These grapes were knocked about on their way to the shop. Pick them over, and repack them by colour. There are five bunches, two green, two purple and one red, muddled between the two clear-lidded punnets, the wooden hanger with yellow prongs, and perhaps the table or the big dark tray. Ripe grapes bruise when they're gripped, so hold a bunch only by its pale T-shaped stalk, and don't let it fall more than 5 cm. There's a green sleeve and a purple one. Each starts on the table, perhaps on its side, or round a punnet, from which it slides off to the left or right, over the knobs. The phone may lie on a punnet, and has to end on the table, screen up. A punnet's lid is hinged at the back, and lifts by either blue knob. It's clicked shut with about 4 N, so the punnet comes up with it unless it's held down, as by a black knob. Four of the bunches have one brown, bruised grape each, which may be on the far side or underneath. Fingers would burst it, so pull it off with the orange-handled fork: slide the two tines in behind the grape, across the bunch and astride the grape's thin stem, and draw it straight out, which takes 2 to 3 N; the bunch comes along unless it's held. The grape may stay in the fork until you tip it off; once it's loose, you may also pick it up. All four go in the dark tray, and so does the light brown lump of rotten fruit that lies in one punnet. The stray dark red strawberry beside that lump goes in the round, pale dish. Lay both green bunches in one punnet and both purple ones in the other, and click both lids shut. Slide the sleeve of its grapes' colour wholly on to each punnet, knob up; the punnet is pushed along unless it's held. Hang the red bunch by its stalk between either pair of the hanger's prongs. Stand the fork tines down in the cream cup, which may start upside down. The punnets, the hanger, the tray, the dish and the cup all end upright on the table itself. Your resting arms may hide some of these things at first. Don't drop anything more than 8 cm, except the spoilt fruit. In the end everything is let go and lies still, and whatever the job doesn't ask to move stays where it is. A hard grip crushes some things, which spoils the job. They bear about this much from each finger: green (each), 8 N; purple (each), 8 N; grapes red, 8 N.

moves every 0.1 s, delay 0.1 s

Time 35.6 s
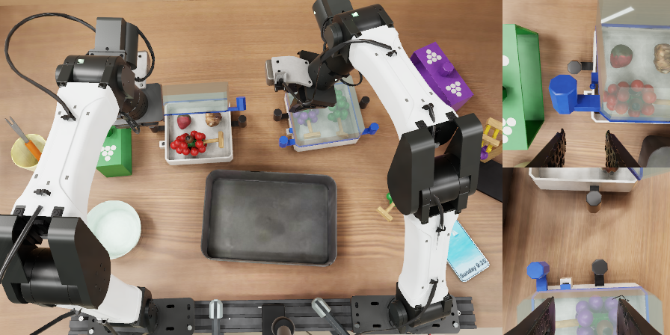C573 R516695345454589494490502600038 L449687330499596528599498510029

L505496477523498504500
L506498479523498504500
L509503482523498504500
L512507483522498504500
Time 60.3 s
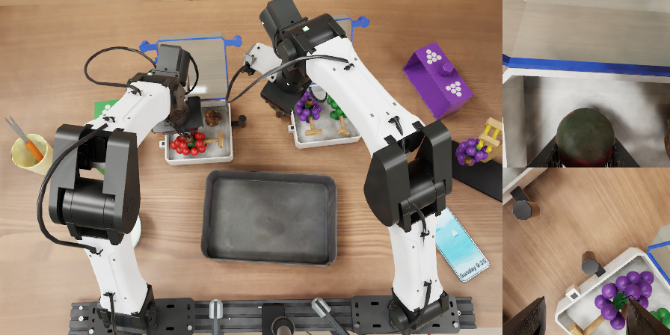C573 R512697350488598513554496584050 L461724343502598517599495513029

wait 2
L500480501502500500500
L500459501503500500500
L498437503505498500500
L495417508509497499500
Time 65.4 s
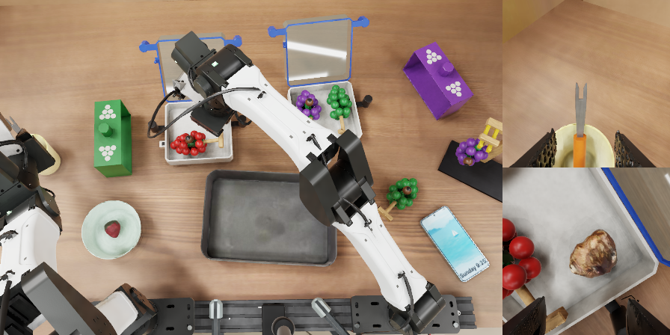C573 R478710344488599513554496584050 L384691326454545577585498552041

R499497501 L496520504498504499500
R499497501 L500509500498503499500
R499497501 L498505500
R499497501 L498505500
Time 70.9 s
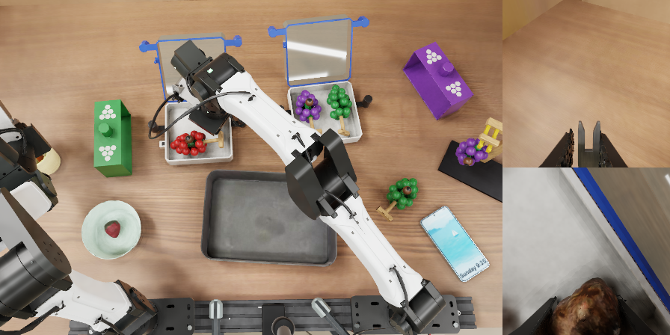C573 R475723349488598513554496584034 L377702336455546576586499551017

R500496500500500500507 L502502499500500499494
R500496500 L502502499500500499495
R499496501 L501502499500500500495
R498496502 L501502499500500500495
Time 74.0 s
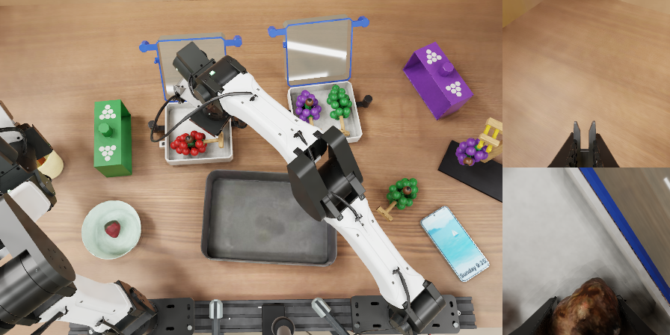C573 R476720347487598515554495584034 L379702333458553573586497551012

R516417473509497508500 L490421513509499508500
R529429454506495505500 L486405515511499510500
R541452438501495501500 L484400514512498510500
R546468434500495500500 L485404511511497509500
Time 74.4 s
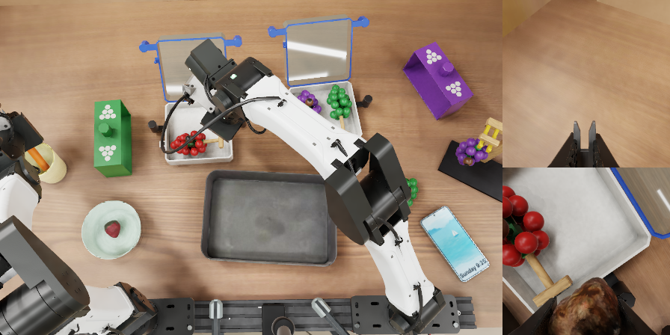C573 R486702334483597519553493585034 L378686336458554573586497551012

R548480433499495499500 L478440491502491501500
R549485434498495499500 L469471473495486495500
R549488434498495499500 L466509457488482488500
R549491434498496499500 L462531450483480485500
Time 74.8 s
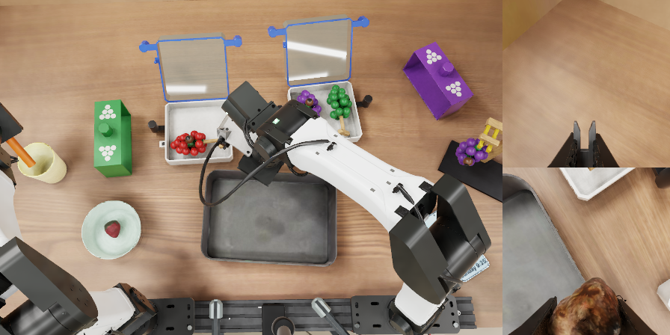C573 R505701310488599512550495587034 L375682328459567561580494560012

R547499437499497500500 L465544450480481483500
R544507441499498500500 L467546452480482483500
R536515452 L466541453481482485500
R528520462500499501500 L464538454481482486500
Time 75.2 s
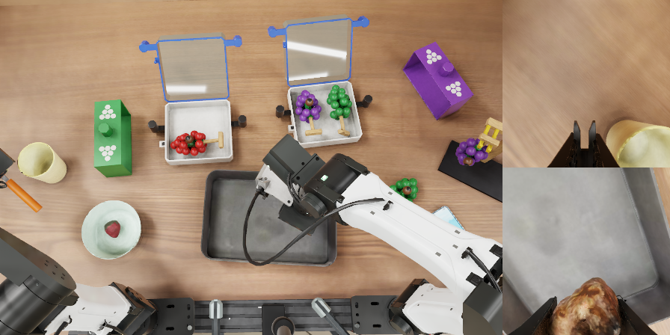C573 R522705289491599508547496588034 L372703308474592529564494576012

R518527476499500500500 L466535459482484488500
R512533484498500498500 L469534464484486490500
R502528497499500500500 L477532477491492495500
R496524504500500500500 L485532487496496500500
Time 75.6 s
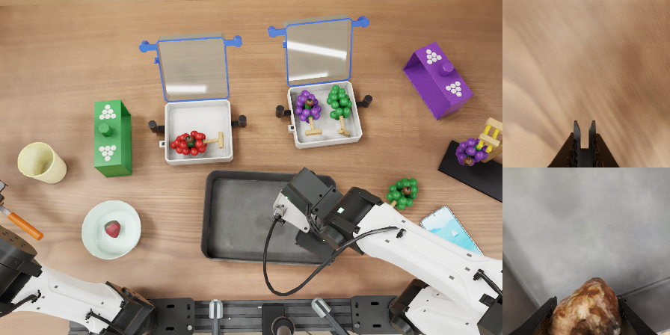C573 R527716283492599507546497589034 L368718294491600505552501585012

R495512505 L488524496500498503500
R498504501 L492521497501499503500
L490513505503501504500
L488506513504503505500
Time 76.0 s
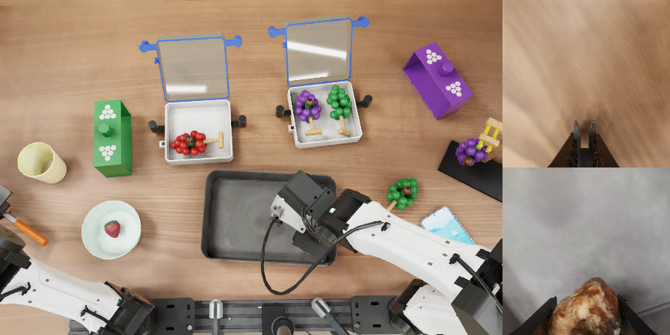C573 R526719284492599507546497589034 L367726294491599505552501585012

R500498501501501501516 L489501512504503504500
R500499501501501501516 L490499509503502504500
R499498501501500501509 L490499508503502504500
R499498501 L490499508503502504500
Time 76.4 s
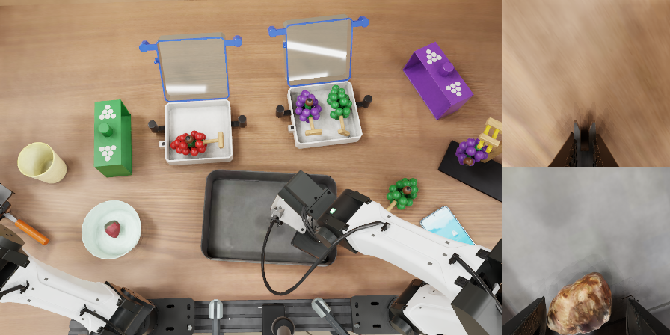C573 R526719284492599507546497589050 L366726295490599505552501585012

R499497501 L490499508503502504500
R499497501 L490499508503502504500
R499498501 L490499508503502504500
R499498501 L491499507503502503500
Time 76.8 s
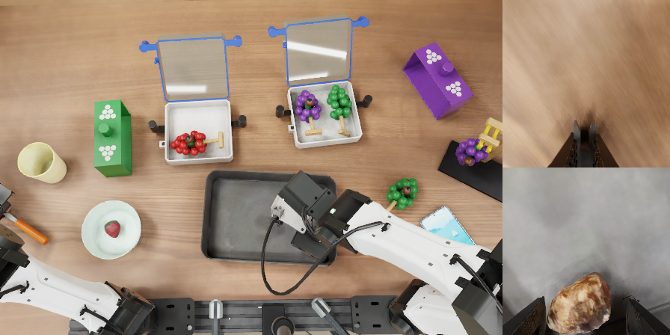C573 R526719284492599508546497589050 L365726296488599507552501585012

R496489504502500502500 L495499504501502502535
R492480507503500504500 L495499503501502501535
R491469508502503504500 L496499503501501501518
R489461511502505505500 L497499503
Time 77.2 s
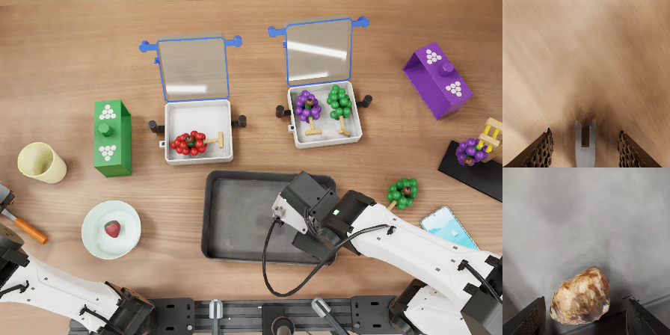C573 R526715284492599508547497588050 L365726296487599507553501585046

R480461518497516505506 L493486505502501503500
R474465522491525504506 L489473508504501505500
R466476530487537504500 L497468502503500504500
R463487533485546504500 L506466496503500504500
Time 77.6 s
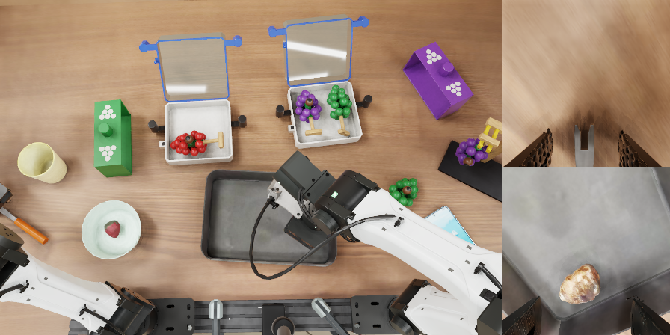C573 R520704290491600505563502578055 L364724297487599508554501584046

R461493535484551504500 L514463490511500516500
R461494535484554504500 L521464485518500527500
R460495535484555504500 L533472476522500533500
R460495534484555504500 L539482471523499534500
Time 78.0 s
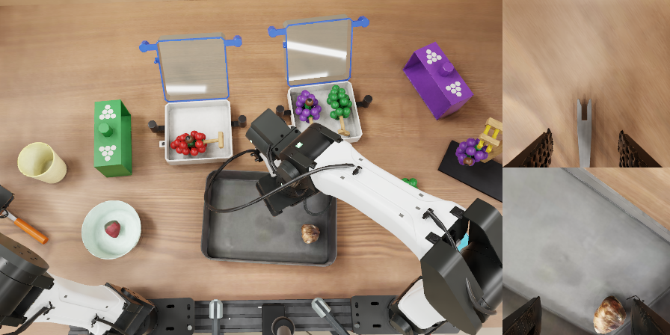C573 R509702302490599495592511537055 L367715295459587527554500584046

R460496534483555504500 L542492468521499532500
R461496534483556504500 L541497468519499529500
R461497535482556504500 L527504478510499515500
R461497534482556504500 L516512487501499502500
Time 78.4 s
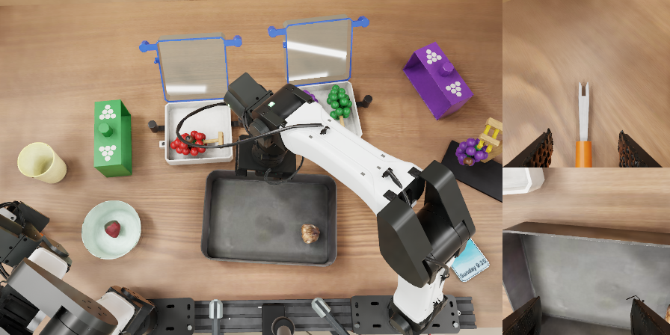C573 R499701314482598489597515482055 L378713288433559545555499584046

R461498533482555503500 L504506496
R462499530483554502500 L501502496
R463501530483553502500 L500499496
R464501530483553501500 L500498496
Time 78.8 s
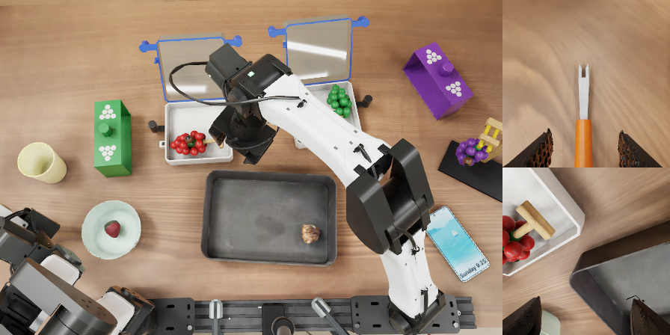C573 R487699324473596488574512434055 L379715288434560545555499584046

R465502529482552501500 L500498496
R466502529483551502500 L500498496
R477504519487536502500 L500498497
R488506508490522501500 L501498497
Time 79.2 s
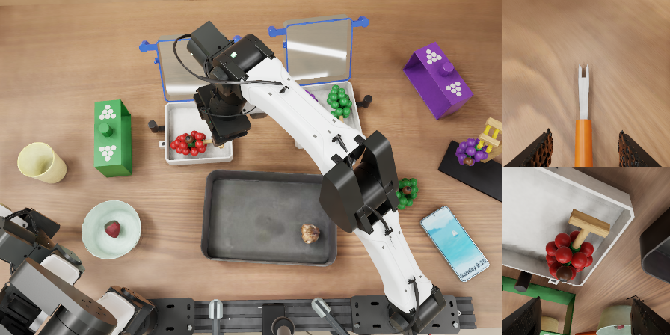C573 R478698333466594491534504406055 L379715287434560545555499584046

R495507501493511500500 L501498498
R496507501495506500500
R497508501496503499500
R497508501497501500500
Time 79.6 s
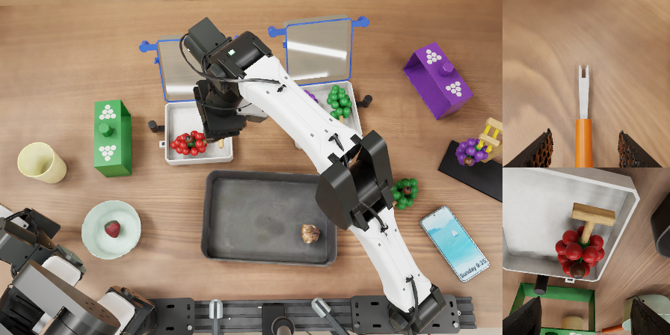C573 R477698333465593490526500403055 L379714287433560545555499584046

R497508501
R499505500
hold
hold
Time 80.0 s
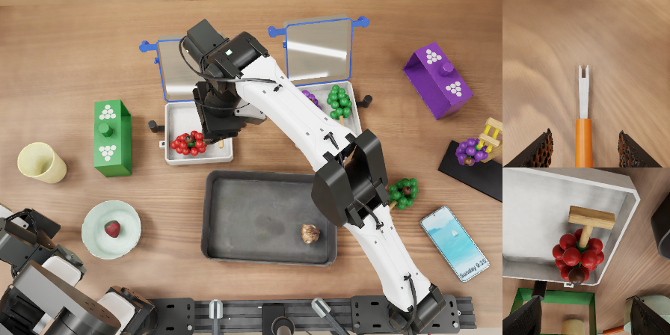C573 R477700333465593488525497403055 L379714287433560545555499584046

hold
hold
hold
hold
R505510502500500500520 L502515497499498499500
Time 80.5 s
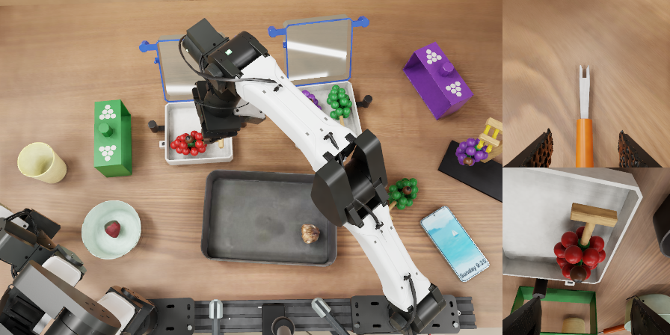C573 R477700333465593489525498403055 L379714287433560545555499584046

R509519503500501500520 L504529494498496497500
R512522501499501499510 L506535492496496495500
R514518500 L503529497497497495500
R510510503 L496516504499499499500
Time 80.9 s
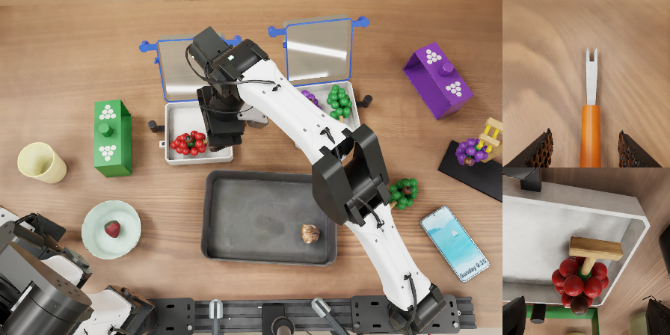C573 R479709334466593488523496403076 L379721285432561541551499586046

R509508502 L494511507
R508504501 L492509509500501501500
R506503500 L488505512502502502500
R505501499502499501500 L488505511501502502500
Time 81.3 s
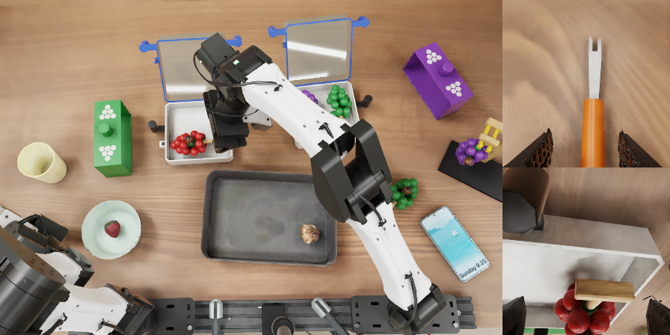C573 R481715336466593488523496403076 L378725286431560541550499586046

R504499500 L492504509
R505499499 L494502507
R504499500501501501500 L496501506
R505501499 L496500506
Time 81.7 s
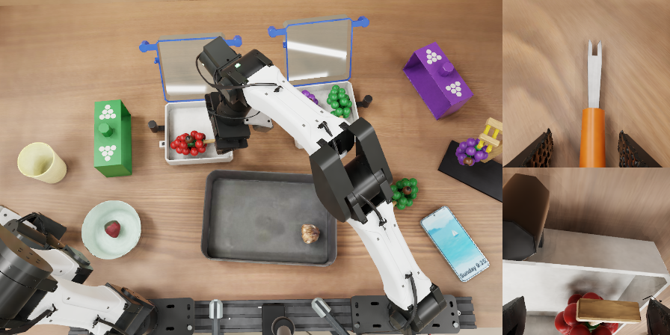C573 R481717336465593488523496403076 L377726287431560541550499586046

R504500499 L496500506
R504498498 L496500506
R504496498 L497500505
R503496498 L498500504
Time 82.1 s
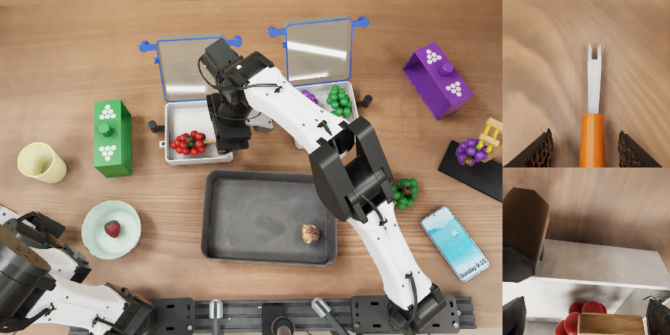C573 R482719336465593488523496403076 L376726288431560541550499586046

R503495498 L500500502
R503495498 L500500502
R503495499
R502493499501500500492 L501500502500501500492
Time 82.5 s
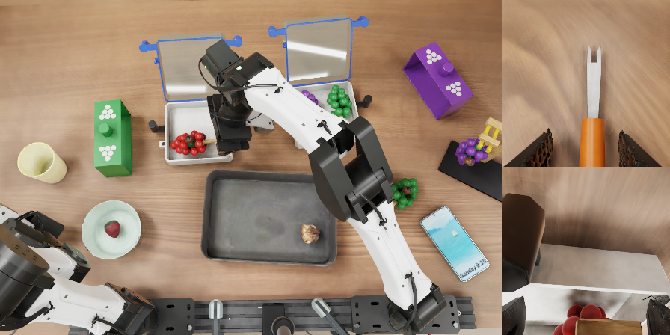C573 R482720336466593487523495403076 L376726288431560541551500586046

R500490501501500501492 L501500501500501499492
R500490501502500501484 L501500501500501499484
R500491501501500501484 L500500501501501500484
R500494500501500500484 L500499500501500500484
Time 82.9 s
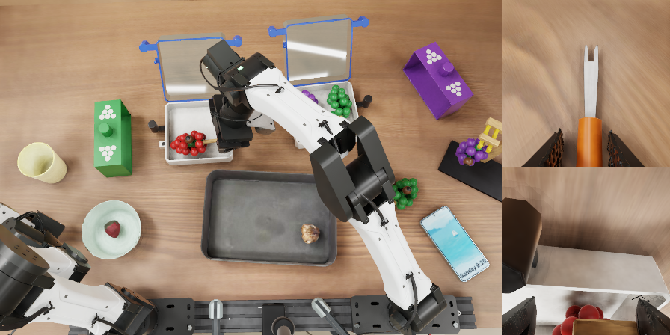C573 R482718336465593488523496403055 L376726288432560542552499585025

R500498500500500500485 L500500499500500500485
R500500500500500500490 L500501498500499499487
L500501498500499499490
L500501498500499500490
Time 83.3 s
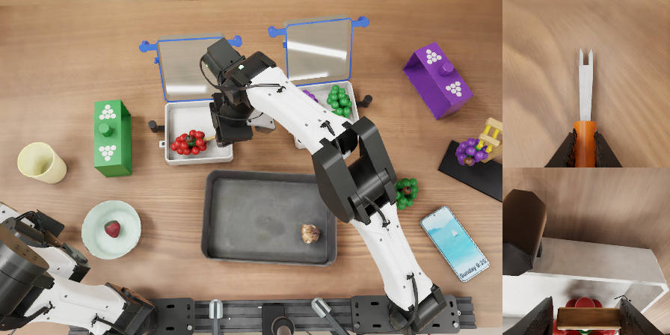C573 R482717336465593489523497403040 L376725289432559543552499585015

L500501499500500500494
L501501499500500499494
L501501499500500499494
hold
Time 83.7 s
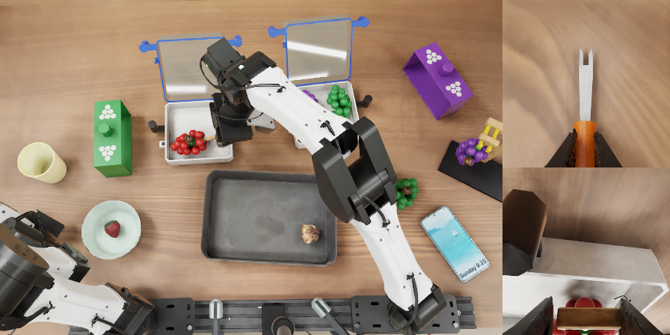C573 R482717336465593489523497403040 L376725289432559543552499585015

hold
hold
R500500500500500500495
R500500500500500500495
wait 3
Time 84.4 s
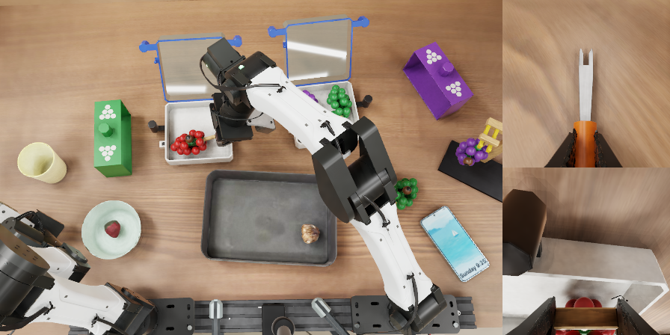C573 R482717336465593489523497403036 L376725289432559543552499585015

hold
R497491501 L499484501500500501490
R494481502502500501500 L497468502501500502490
R488471501503500502500 L495451503503499504490
R482464499504500502500 L489437506505499508490
R481467500503500501500 L486437508506499509490
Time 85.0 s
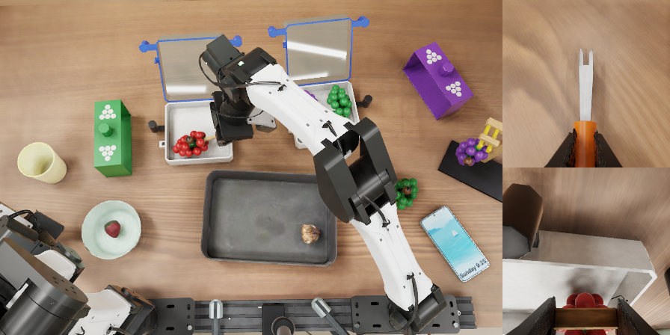C573 R483713335466593487522494403036 L379718287436565541553499585015

R479474500504500501500 L487446507505499509490
R482486501503500500500 L489460506504499507490
R486496499 L491477504503499505490
R487500500501499498500 L491486504502498505490
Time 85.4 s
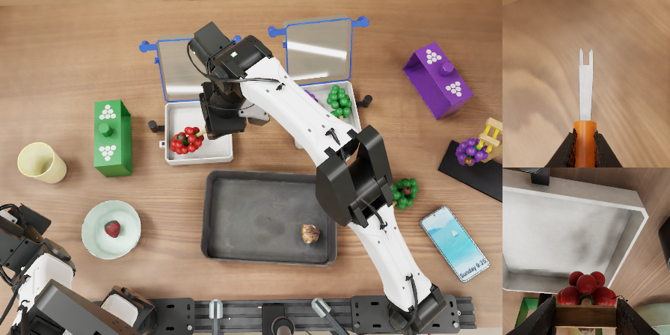C573 R478701334465593490523498403036 L378708288434562543553498585015

R487506500 L493493503501498503490
R488511499499499497500 L493495502501498503490
R490513499499499497500 L492495502501498503490
R494515502 L493495502501498503490
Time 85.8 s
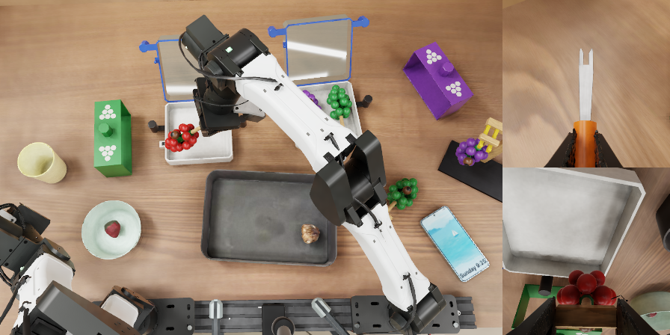C573 R476698334465593490523499403036 L377708288434562543553498585015

R498516504499500498500 L493495502501498503490
R501516505498501499500 L493494501501498503490
R501516505 L493494501501498503490
R500516503 L493494501501498503490
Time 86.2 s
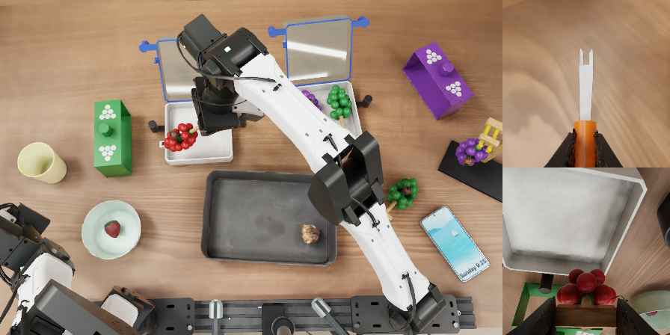C573 R476698334465593490523499403036 L377708288434561543553498585015

R499516503 L494495501501498503490
R498516502 L495496501
R498516502 L496497500
R498516502 L498498500
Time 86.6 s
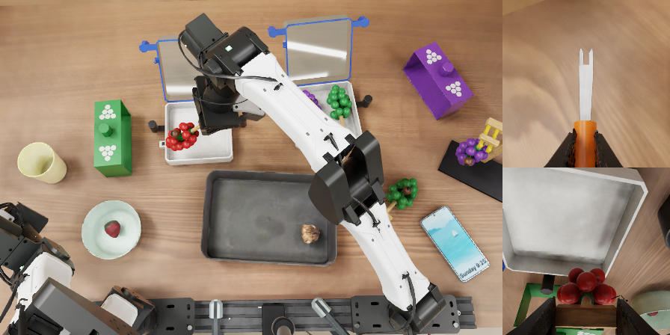C573 R476698335465593490523499403036 L376707288433560543553498585015

R498515502 L498497501
R498511502 L498497501
R498503502 L499497501
R498498501 L500498501
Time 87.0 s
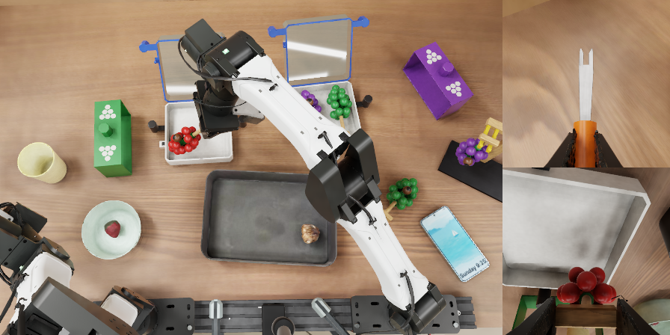C573 R476703335467593488523496403036 L376707288432560542552499586015

R498496501
R499497500
R500497500
R500498499
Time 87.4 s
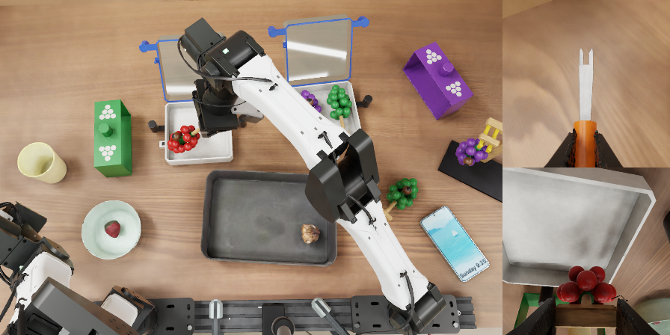C573 R476702335465593489523497403036 L376707288432560542552499586015

hold
hold
R501483499505498503500 L512479507497510504490
R501465499510495506500 L523458514494520508490
R508446494516491511500 L537435517490532514490
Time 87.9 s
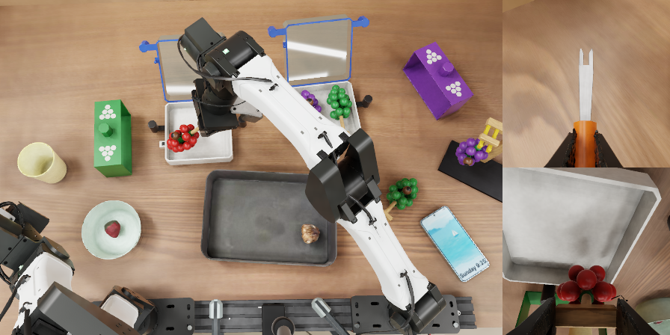C573 R475703336464593490524499403036 L380704288435562543557502582015

R513427491522488517500 L545425518486540517490
R535438480526480519500 L556432516483546519490
R553462470527473518500 L560439516482549521490
R565488461527467515500 L562456514483550522490
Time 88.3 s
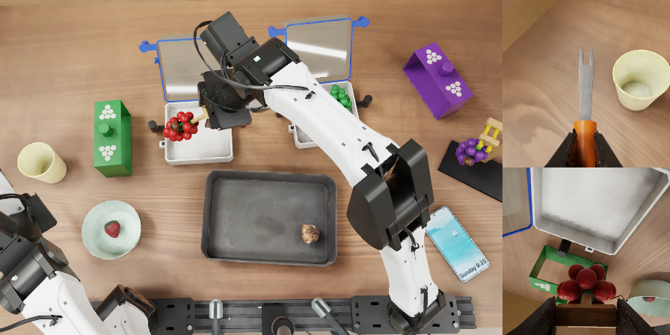C573 R483685333445583508534530411036 L396681291448563558583523550015

R564501458528463513500 L562467512484551524490
R559508454530460514500 L561481510486551524490
R555509453533458517500 L561489509488551524490
R548519455532459517500 L557495508489549526490
